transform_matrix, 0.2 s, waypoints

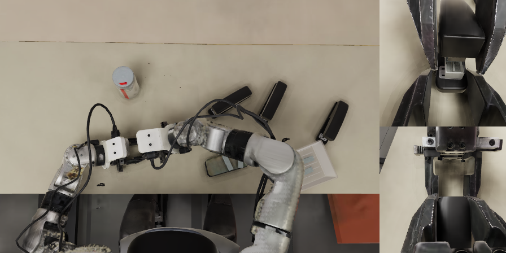R 228 80 41, -17 70 -69, 97 23 -2, 26. L 228 83 10, 19 -88 -43, -98 -22 1, 29. Camera 153 -2 855, 16 -3 -99, 3 -100 3
right matrix: -0.145 0.974 -0.174 0.228 0.679 0.225 0.699 0.080 0.720 -0.017 -0.694 0.041; gripper: 0.026
left matrix: 0.106 -0.976 0.191 0.228 -0.414 -0.218 -0.884 0.083 0.904 0.014 -0.427 0.010; gripper: 0.029

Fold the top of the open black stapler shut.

right matrix: -0.160 0.973 -0.166 0.231 0.694 0.231 0.682 0.071 0.702 -0.006 -0.712 0.051; gripper: 0.052
left matrix: 0.107 -0.976 0.191 0.228 -0.422 -0.218 -0.880 0.083 0.900 0.013 -0.435 0.010; gripper: 0.000
